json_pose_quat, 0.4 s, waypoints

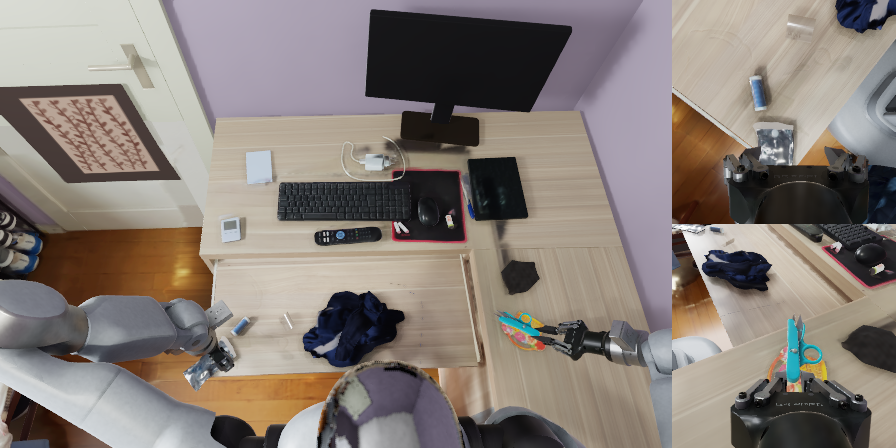R 270 -449 131, 35 59 -72, 87 -49 2, 18. L 261 337 87, 2 -5 -100, -79 -61 1, 82. Camera -9 42 1314, 46 0 -89, -4 -100 -1
{"right": {"position": [0.270, -0.449, 0.131], "rotation": [0.178, -0.800, -0.471, -0.327], "gripper": 0.018}, "left": {"position": [0.261, 0.337, 0.087], "rotation": [0.018, 0.896, -0.442, 0.022], "gripper": 0.082}}

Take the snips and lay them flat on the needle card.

{"right": {"position": [0.258, -0.477, 0.117], "rotation": [0.175, -0.816, -0.436, -0.337], "gripper": 0.003}, "left": {"position": [0.251, 0.378, 0.079], "rotation": [0.002, 0.900, -0.435, 0.004], "gripper": 0.083}}
